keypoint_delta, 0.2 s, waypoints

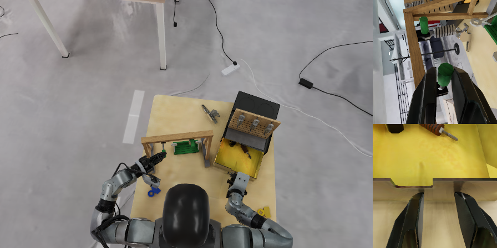R 254 1040 223, 30 56 77, 93 2 -38, 29. L -68 865 265, 79 22 58, -26 97 -1, 14. Camera 1073, 2 91 42, 100 -2 0

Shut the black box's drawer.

R509499518504498500504498499 L500500500503487500496514500
